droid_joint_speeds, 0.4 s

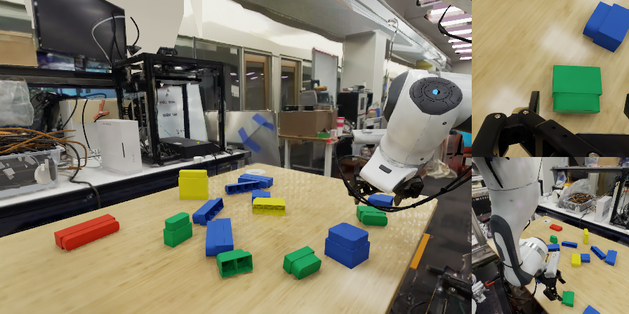R joints -36 30 22 -147 -135 137 -19, 416 -136 67, 41 -48 -77, -74 -67 2, 87. Camera 132 517 324, 78 -58 -21, -60 -80 -1

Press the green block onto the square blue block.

[0.00, 0.02, 0.00, 0.00, -0.04, -0.03, 0.02, 0.00]
